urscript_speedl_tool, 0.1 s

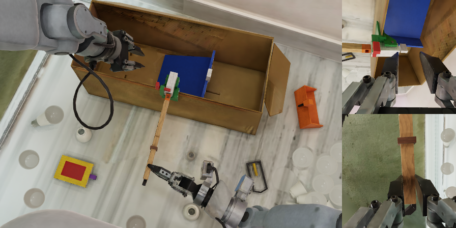R -48 983 172, -88 -1 47, -1 100 0, 16. L -72 897 420, 44 88 18, -3 -19 98, 27. Camera 1211, 0 95 30, 100 0 0

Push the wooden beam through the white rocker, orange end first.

speedl(in_tool([0.107, -0.004, 0.030, 0.00, 0.00, 0.00]), a=5) # right
rq_move(253) # right
speedl(in_tool([0.000, 0.000, 0.000, 0.00, 0.00, 0.00]), a=5) # left
rq_move(185) # left
